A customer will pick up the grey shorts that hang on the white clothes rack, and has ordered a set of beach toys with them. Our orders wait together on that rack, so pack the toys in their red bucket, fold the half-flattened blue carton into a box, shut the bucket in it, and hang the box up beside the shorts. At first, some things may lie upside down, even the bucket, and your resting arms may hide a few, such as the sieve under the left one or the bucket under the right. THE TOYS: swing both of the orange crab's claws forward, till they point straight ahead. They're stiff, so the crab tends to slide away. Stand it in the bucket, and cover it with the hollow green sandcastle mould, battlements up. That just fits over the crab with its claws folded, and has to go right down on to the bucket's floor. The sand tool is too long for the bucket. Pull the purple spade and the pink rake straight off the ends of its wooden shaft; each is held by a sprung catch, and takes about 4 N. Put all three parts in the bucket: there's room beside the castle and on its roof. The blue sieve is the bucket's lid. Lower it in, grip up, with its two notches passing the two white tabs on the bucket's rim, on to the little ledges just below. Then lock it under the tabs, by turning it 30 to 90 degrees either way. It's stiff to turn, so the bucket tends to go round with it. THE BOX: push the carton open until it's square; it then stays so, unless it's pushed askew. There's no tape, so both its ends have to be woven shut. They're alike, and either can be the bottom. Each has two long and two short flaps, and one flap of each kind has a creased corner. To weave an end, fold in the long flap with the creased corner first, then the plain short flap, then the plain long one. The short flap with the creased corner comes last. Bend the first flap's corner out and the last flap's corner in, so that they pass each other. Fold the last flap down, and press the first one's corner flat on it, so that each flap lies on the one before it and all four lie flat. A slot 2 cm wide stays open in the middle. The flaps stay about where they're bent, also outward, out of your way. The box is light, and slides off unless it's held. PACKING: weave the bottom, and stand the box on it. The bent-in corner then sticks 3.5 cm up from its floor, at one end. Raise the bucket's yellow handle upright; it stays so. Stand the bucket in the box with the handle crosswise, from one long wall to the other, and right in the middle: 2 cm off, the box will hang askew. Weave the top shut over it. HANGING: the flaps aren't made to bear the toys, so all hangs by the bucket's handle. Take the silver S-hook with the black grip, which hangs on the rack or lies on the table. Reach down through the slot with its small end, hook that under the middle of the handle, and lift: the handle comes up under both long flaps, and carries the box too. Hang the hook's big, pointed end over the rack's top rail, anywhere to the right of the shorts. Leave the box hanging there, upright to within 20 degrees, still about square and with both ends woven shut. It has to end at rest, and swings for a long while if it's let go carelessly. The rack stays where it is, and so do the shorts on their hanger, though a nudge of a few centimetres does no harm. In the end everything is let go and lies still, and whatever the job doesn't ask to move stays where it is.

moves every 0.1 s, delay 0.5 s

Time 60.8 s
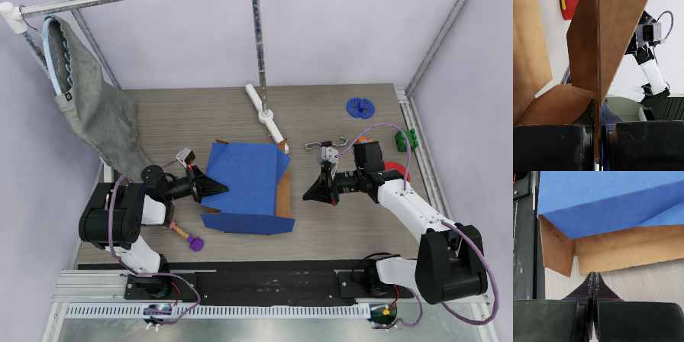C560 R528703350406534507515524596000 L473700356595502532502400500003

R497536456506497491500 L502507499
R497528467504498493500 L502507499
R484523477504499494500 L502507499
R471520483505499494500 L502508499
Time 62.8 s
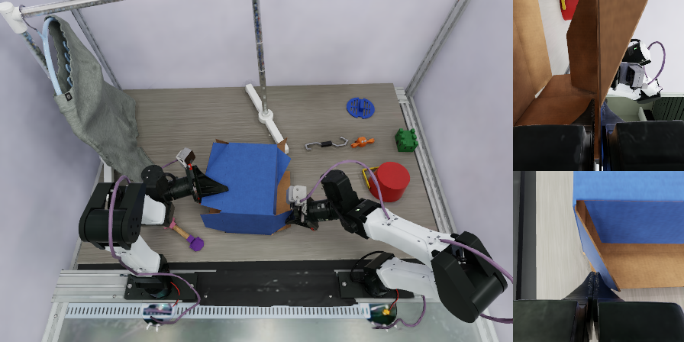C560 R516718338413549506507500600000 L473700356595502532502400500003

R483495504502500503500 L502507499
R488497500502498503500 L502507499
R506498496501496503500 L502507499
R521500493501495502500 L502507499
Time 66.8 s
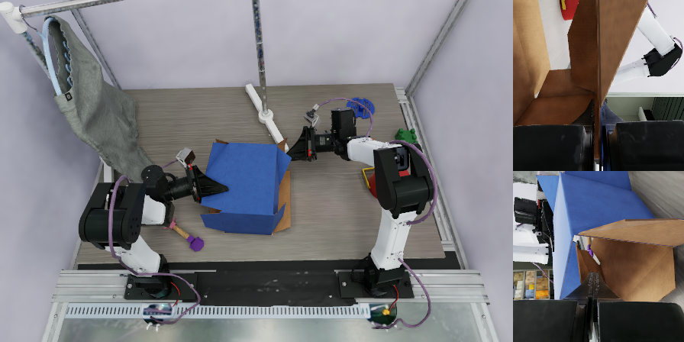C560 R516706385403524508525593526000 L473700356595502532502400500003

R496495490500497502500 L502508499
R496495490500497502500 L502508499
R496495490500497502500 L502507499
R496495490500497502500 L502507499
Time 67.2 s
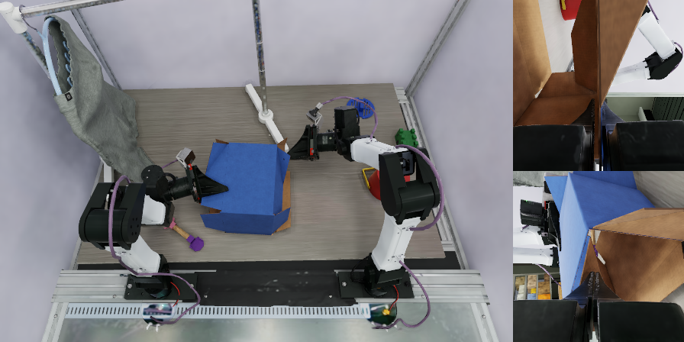C560 R517703384404525510527593524000 L473700356595502532502400500003

R496495490500497502500 L502507499
R496495490500497502500 L502508499
R496496491500497502500 L502507499
R496496492500497502500 L502507499
R496497494500497502500 L502507499
R496498494499497502500 L502507499
R496498494499497502500 L502507499
R496498494499497502500 L502507499
R496498494500497502500 L502507499
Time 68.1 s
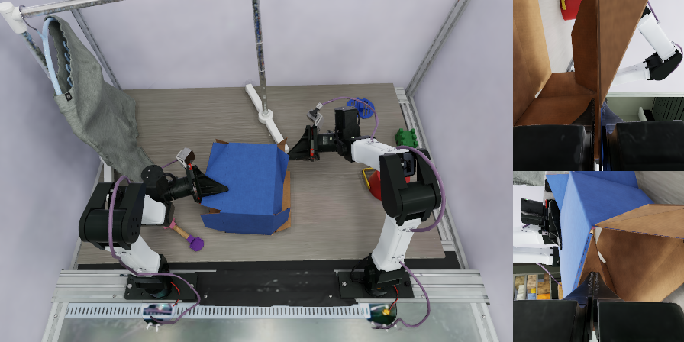C560 R517702383404525510526593524000 L473700356595502532502400500003

R496498495500497502500 L502507499
R497498495500497502500 L502507499
R497498495500497501500 L502507499
R497499495 L502507499
R497499495 L502507499
R497498495 L502507499
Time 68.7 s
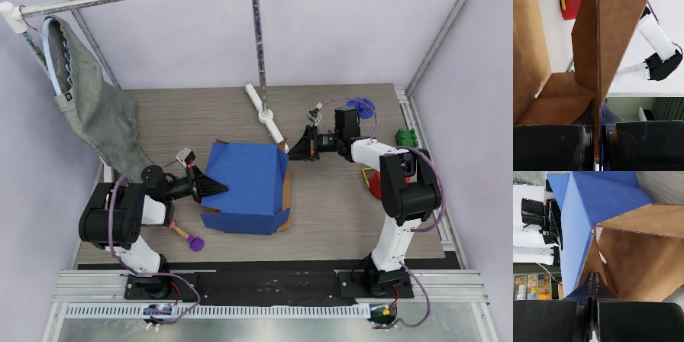C560 R517702383404524510526593524000 L473700356595502532502400500003

R497498495 L502507499
R497499495499497501500 L502507499
R497498495499497501500 L502507499
R497498495 L502507499
R511502497500497502500 L502507499
R526506499500496503500 L502507499
R527507499500496503500 L502507499
R526513514500497502500 L502507499
R520519530 L502507499
R513520530 L502507499
R511528533 L502507499
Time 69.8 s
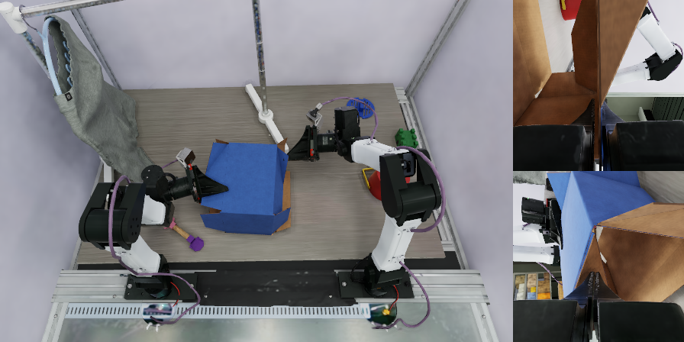C560 R517702382403524509525593525000 L473700356595502532502400500003

R510530533497501499500 L502507499
R508526533 L502507499
R508528537 L502508499
R509529539 L502507499
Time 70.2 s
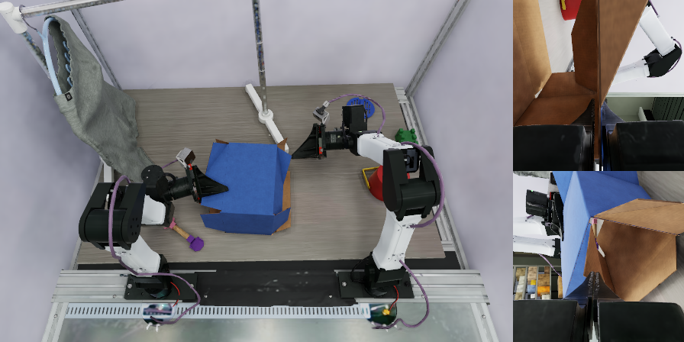C560 R523703386402521506522593528000 L473700356595502532502400500003

R508526536 L502507499
R503527536497502499500 L502507499
R498528536495503498500 L502507499
R496525536496503498500 L502507499
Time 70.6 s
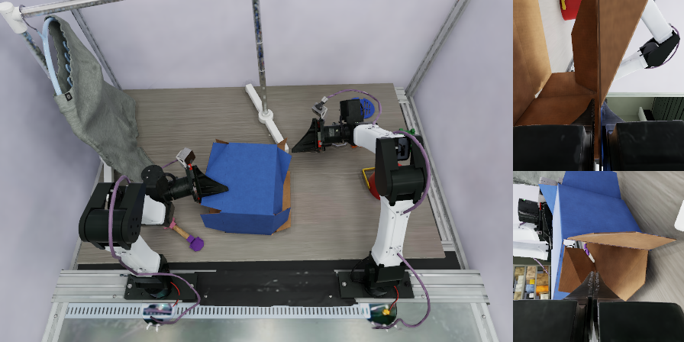C560 R524708395402521506522594528000 L473700356595502532502400500003

R483524527495503498500 L502507499
R471524515494504497500 L502507499
R469522509495504497500 L502507499
R477518507498502498500 L502507499
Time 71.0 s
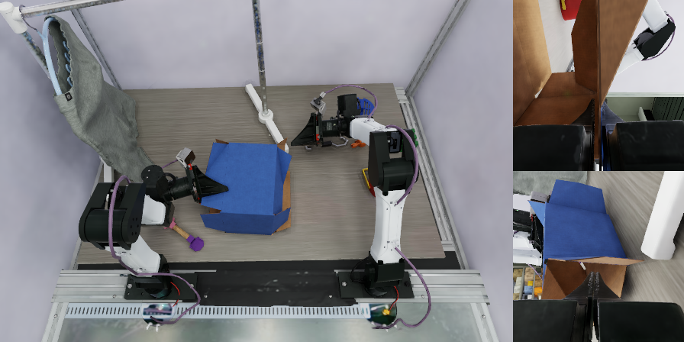C560 R524713405403522506522593528000 L473700356595502532502400500003

R493517506498502498500 L502507499
R503519498498504498500 L502507499
R507520491497505497500 L502507499
R511520482499504498500 L502507499
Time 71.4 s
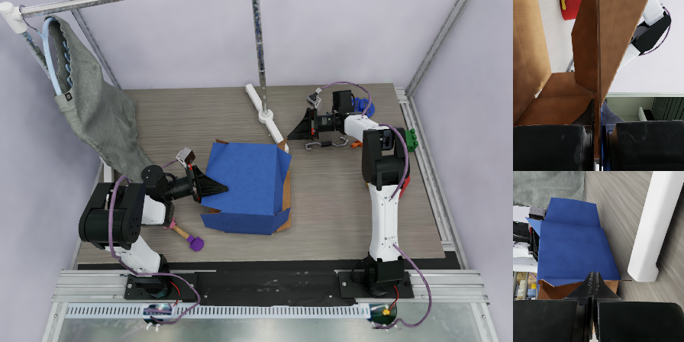C560 R519715412402521506522594526000 L473700356595502532502400500003

R514508480505502499500 L502507499
R515497482509502500500 L502507499
R516494484511502500500 L502507499
R514497483506503499500 L502507499
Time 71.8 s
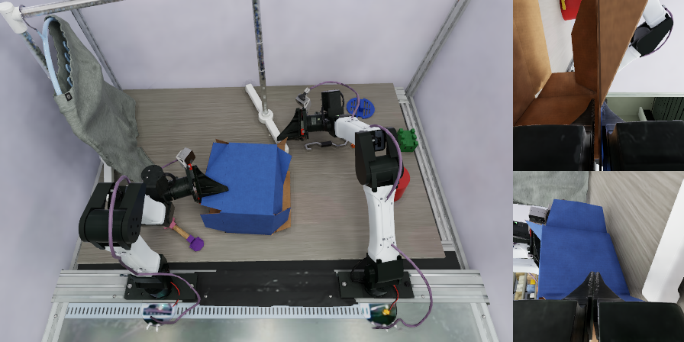C560 R513716409402521504521594526000 L473700356595502532502400500003

R510502481501504498500 L502507499
R507505479500504498500 L502507499
R506505478500503498500 L502507499
R505504487501503499500 L502507499
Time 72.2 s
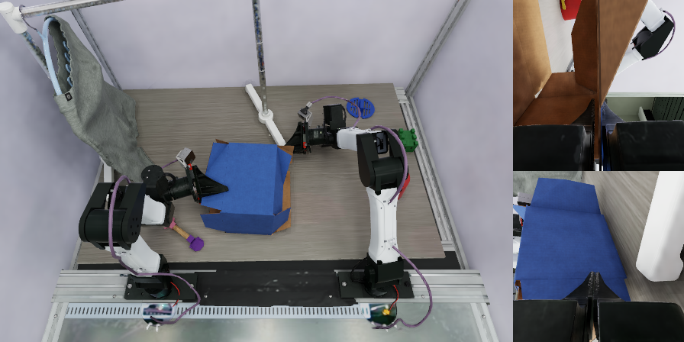C560 R515720400402522504522595523000 L473700356595502532502400500003

R504505493500501499500 L502508500
R513504500501498499500 L502508501497499501498
R525504505503496499500 L502507501497498501498
R533502506508495494500 L502507501498498501498
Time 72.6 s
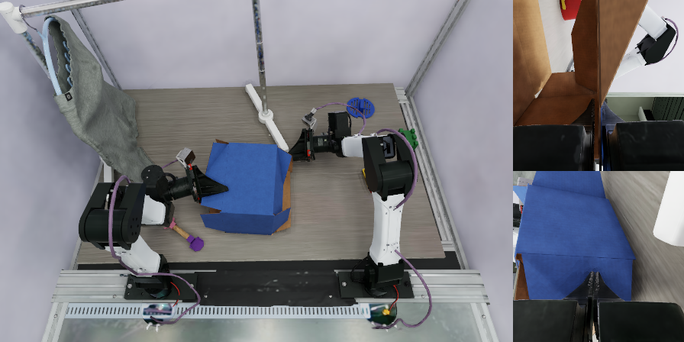C560 R517719393403522506523594524000 L474700356595502532502400500003

R538503506513495490500 L502508501497498501498
R535501503516495486500 L502507501497498501498
R528498499516493483500 L502507501497498501498
R518490499517492482500 L502507502497498501498
